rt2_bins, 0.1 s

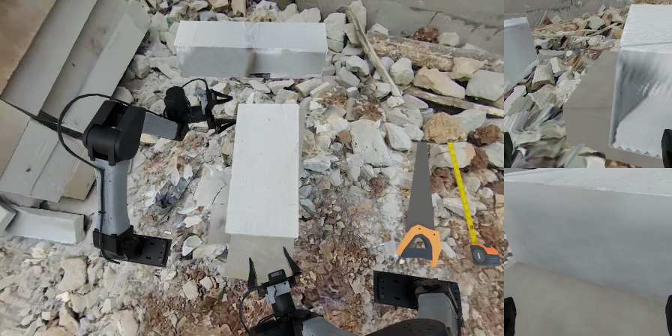R 32 -2 130, 89 42 -17, 43 -90 2, 98. L 496 184 133, 33 -94 -13, -94 -33 2, 97. Camera 52 -3 831, 32 11 -94, 14 -99 -7

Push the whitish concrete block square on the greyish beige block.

0 133 131 129 129 129 127 0 127 126 129 128 128 128 0
